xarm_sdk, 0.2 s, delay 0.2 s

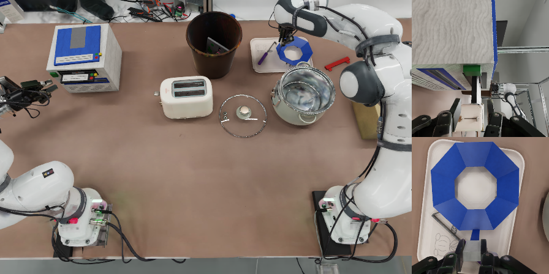R 730 -343 131, 0 -3 -100, -98 -20 1, 23. L 486 677 163, 52 -85 -4, 2 -3 100, 35. Camera -94 17 1061, 35 0 -94, -1 -100 -1
right.set_servo_cartesian([729.9, -343.3, 131.2, 179.7, -1.8, -78.2])
right.set_gripper_position(231)
left.set_servo_cartesian([485.8, 676.6, 163.5, 92.1, -0.2, 31.5])
left.set_gripper_position(356)

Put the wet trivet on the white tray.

right.set_servo_cartesian([730.9, -340.4, 125.6, 179.5, -0.3, -78.9])
right.set_gripper_position(455)
left.set_servo_cartesian([485.7, 676.6, 163.5, 92.1, -0.2, 31.5])
left.set_gripper_position(354)
